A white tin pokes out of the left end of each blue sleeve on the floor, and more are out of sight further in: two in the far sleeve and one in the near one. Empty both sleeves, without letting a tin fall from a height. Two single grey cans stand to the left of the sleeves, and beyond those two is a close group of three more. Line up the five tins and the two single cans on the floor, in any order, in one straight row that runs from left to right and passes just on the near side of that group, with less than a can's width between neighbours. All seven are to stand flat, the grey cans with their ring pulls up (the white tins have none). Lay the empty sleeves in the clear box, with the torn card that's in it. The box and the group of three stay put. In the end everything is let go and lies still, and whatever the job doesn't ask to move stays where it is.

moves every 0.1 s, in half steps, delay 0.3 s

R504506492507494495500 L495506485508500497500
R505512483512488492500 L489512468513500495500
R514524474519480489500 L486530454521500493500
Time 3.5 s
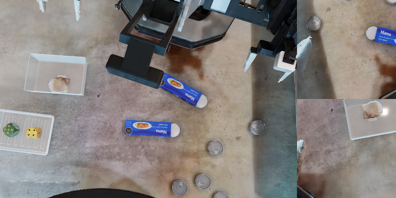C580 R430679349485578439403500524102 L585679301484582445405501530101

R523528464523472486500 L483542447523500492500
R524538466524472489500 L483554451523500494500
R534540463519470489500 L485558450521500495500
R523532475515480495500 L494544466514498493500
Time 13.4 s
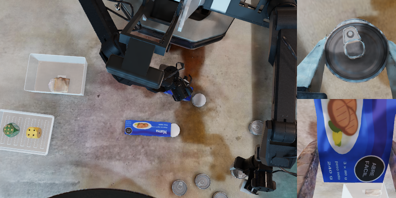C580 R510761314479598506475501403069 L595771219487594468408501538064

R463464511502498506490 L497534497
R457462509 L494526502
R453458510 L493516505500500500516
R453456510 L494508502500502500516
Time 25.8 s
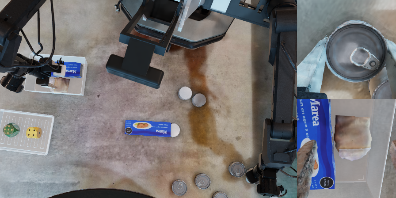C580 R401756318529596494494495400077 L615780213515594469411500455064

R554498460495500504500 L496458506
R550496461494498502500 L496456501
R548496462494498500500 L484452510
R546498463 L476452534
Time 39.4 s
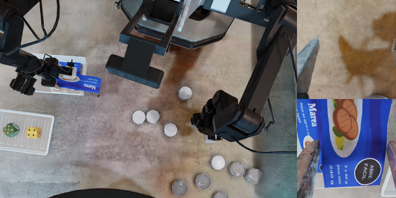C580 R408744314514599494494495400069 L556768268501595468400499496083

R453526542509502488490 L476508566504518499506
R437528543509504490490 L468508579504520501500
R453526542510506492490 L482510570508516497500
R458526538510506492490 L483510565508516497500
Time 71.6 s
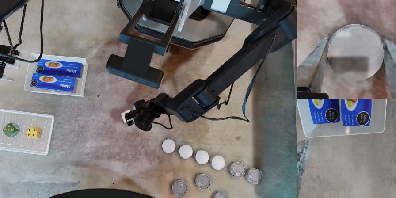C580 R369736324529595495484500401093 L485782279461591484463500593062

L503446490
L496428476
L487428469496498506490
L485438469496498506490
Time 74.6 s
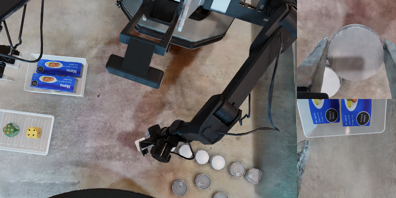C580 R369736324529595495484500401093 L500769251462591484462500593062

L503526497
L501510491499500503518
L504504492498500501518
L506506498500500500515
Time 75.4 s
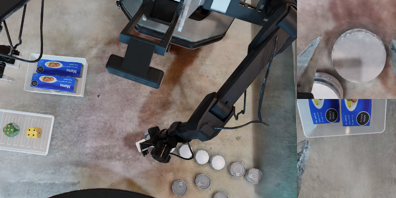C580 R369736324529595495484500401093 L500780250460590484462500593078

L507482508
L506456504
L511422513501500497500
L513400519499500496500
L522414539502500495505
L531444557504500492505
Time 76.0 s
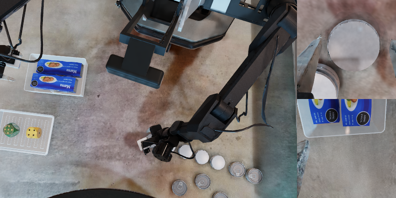C580 R369736324529595495484500401093 L503777252462591486463499593078

L540468564505500490500
L542474570507502491500
L540470564506500492500
L536466555503498490500
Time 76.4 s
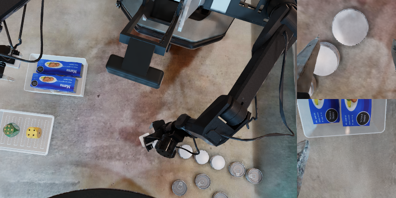C580 R369736324529595495484500401093 L505762255463592483462502592082

L535466558504500492506
L537468563506502492506
L540470560506500492500
L534472556504500492500
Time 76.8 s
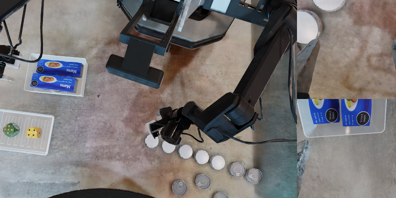C580 R369736324529595495484500401093 L514758270471595488462500593083

L529474547502500493500
L523478541
L520482531502500495500
L517486524
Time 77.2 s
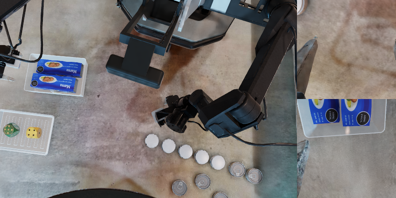C580 R369736324529595495484500401093 L522753280476597491463500593088

L511488519
L510490518
L509490514501500497500
L508490512
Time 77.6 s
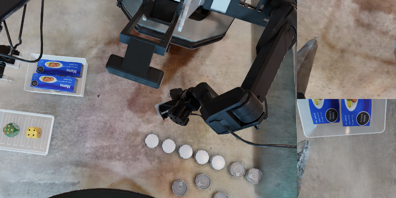C580 R369736324529595495484500401093 L525750286479597492463499593088

L506490511
L509492514501500497500
L506494511
L501494504
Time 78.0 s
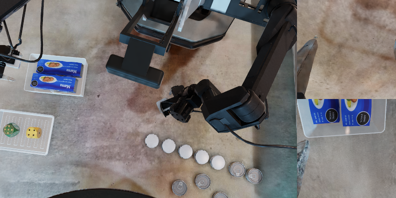C580 R369736324529595495484500401093 L527749289479598493463499593088

L501496502
hold
hold
hold
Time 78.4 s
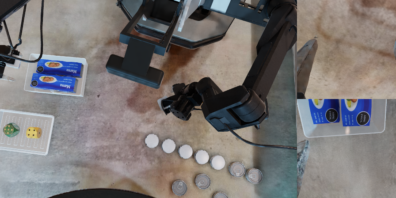C580 R369736324529595495484500401093 L528748290480598493463499593088

hold
hold
hold
hold
hold
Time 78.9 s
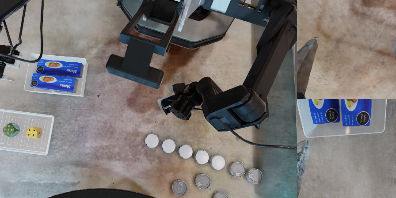C580 R369736324529595495484500401093 L528748290481598493463499593088

hold
hold
hold
hold
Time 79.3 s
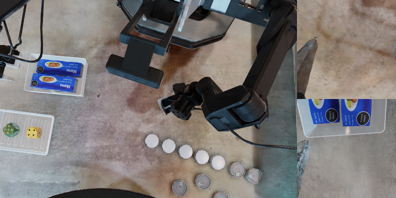C580 R369736324529595495484500401093 L528748291481598493463499593088

hold
hold
hold
hold
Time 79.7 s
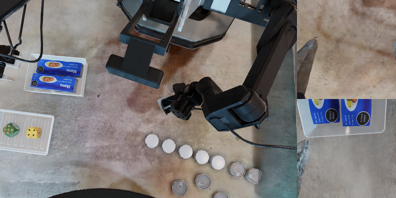C580 R369736324529595495484500401093 L528748290481598493463499593088

hold
hold
hold
hold
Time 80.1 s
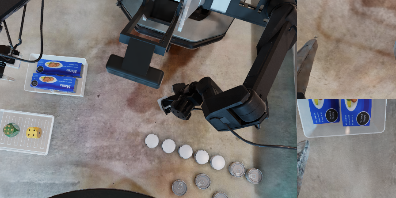C580 R369736324529595495484500401093 L528748290481598493463499593088

done
